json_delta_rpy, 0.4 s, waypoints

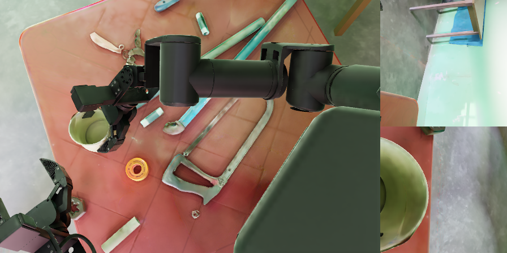R 487 75 85, 25 65 -72, 93 -35 0, 93. L 487 229 211, 96 -14 -25, -14 -99 -1, 108. Camera 169 61 836, 18 -21 -96, -75 -66 0

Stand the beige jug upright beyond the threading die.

{"right": {"position": {"x": 4.1, "y": 9.6, "z": -17.4}, "rotation": {"roll": 0.1, "pitch": -0.3, "yaw": 0.8}, "grip": 0.64}}
